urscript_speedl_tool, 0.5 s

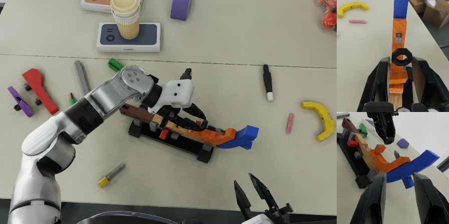R 143 541 99, -40 8 91, 75 -55 37, 26. L 68 553 226, 84 46 -30, -33 -3 -94, 22. Camera 683, 0 91 41, 100 0 0

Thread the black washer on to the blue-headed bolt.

speedl(in_tool([0.000, 0.000, 0.000, 0.00, 0.00, 0.00]), a=5) # right
rq_move(170) # right
speedl(in_tool([-0.002, -0.004, 0.018, -0.04, 0.06, 0.01]), a=5) # left
rq_move(221) # left
